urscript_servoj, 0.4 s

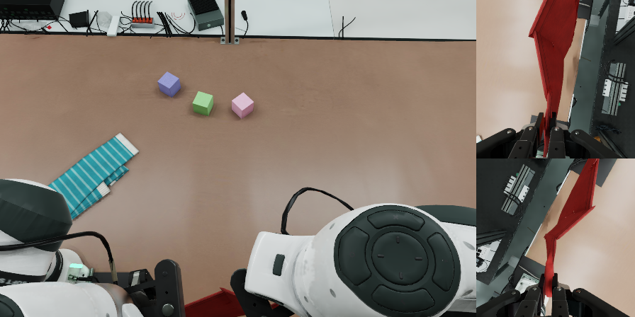R joints 35 -30 45 -89 21 69 -35, -104 -121 578, 1 -1 -100, 87 49 1, 12. L joints -95 -28 -13 -115 2 97 -27, -129 106 504, 8 -20 -98, -99 -17 -5, 13. Camera -147 -15 1145, 44 -1 -90, 1 -100 2
servoj([0.6026, -0.5177, 0.7935, -1.5613, 0.3593, 1.2040, -0.6153]) # right
rq_move(221) # right
servoj([-1.6619, -0.4812, -0.2331, -2.0057, 0.0391, 1.6906, -0.4778]) # left
rq_move(218) # left

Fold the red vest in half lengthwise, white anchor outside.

servoj([0.5197, -0.6305, 0.8194, -1.6408, 0.4639, 1.2244, -0.2358]) # right
rq_move(255) # right
servoj([-1.6773, -0.3594, -0.1712, -1.8015, -0.0366, 1.4546, -0.3133]) # left
rq_move(254) # left
